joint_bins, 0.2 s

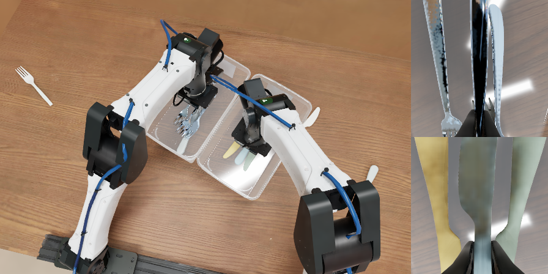R joints 26 123 92 -59 0 48, 373 -78 32, 0 1 -100, -38 -93 -1, 15. L joints -18 142 128 -74 3 3, 460 88 42, -1 -6 -100, -36 -93 6, 6. Camera 148 2 748, 29 6 -95, 20 -98 0

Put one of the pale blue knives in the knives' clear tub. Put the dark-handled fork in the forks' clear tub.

128 128 128 128 128 128 0 128 128 128 128 128 128 0
